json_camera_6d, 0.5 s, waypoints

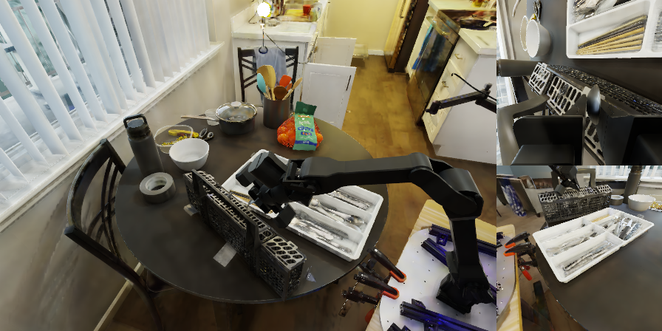R 14 93 736, -46 22 86, 64 75 15, 4. Camera 721, -2 -76 -65
{"arm": {"position": [0.014, 0.093, 0.736], "rotation": [0.615, -0.619, 0.489, 0.639, 0.754, 0.151], "gripper": 0.004}}

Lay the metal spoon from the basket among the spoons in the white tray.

{"arm": {"position": [0.031, 0.066, 0.720], "rotation": [0.890, -0.231, 0.393, 0.339, 0.913, -0.230], "gripper": 0.000}}
